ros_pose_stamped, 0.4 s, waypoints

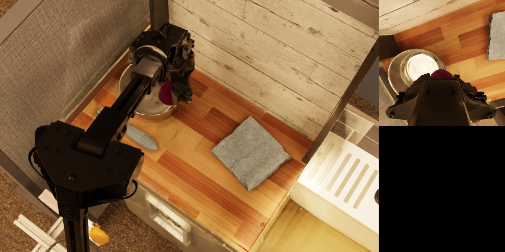R 338 96 93, 0 2 -100, -33 -94 -1, 34. Camera 32 -159 856, 32 23 -92, 58 -81 0
pose: {position: {x: 0.3384, y: 0.0957, z: 0.0926}, orientation: {x: -0.986, y: 0.166, z: 0.001, w: 0.008}}
gripper: {position: 0.0345}

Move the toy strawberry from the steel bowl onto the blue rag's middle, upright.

pose: {position: {x: 0.3509, y: -0.0430, z: 0.0739}, orientation: {x: -0.992, y: 0.126, z: 0.002, w: 0.004}}
gripper: {position: 0.0230}
